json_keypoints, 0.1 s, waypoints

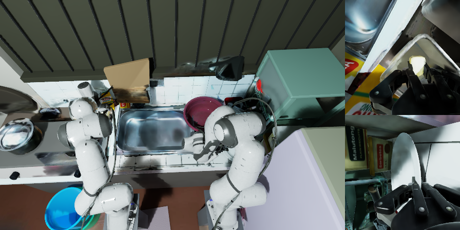R 329 -393 132, 1 -91 -42, -8 42 -91, 5. L 646 515 167, 2 -1 -100, -53 85 -2, 28. Camera -145 -4 1338, 54 -2 -84, -4 -100 -1
{"right": {"points": [327.9, -284.4, 181.9, 329.6, -398.6, 143.0, 327.6, -388.1, 120.2]}, "left": {"points": [642.9, 515.5, 287.1, 632.7, 535.0, 166.7, 658.5, 494.0, 167.6]}}

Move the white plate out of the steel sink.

{"right": {"points": [327.1, -283.6, 181.6, 328.7, -396.1, 138.2, 327.0, -386.0, 117.9]}, "left": {"points": [642.8, 515.7, 278.0, 642.0, 525.6, 157.8, 654.8, 505.2, 158.4]}}
